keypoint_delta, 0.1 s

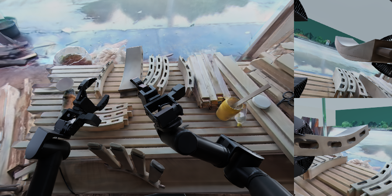R -56 466 414, -51 30 81, 19 95 -23, 34. L -214 506 440, 45 0 89, 30 94 -15, 105. Camera 761, 0 81 58, 100 0 0

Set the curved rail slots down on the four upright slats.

R500500500506533492494468508 L555489507520490490539483473
